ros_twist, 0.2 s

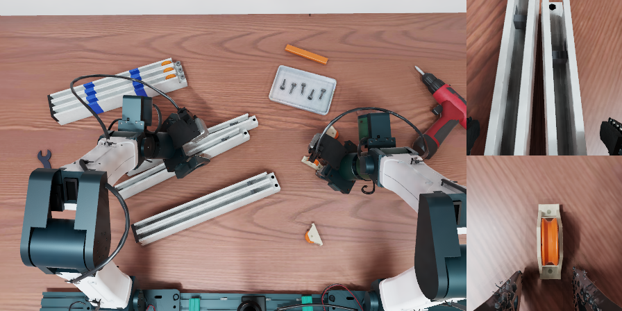R 308 -169 14, 24 43 -87, 85 -52 -2, 35. L 356 128 46, 27 -64 -72, -91 -41 2, 80. Camera 21 10 900, 34 4 -94, 1 -100 -4

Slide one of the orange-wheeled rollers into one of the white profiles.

right_twist: {linear: {x: -0.001, y: 0.001, z: 0.005}, angular: {x: -0.02, y: -0.02, z: 0.00}}
right_gripper: {position: 0.034}
left_twist: {linear: {x: -0.002, y: -0.001, z: -0.019}, angular: {x: 0.00, y: 0.00, z: 0.00}}
left_gripper: {position: 0.080}
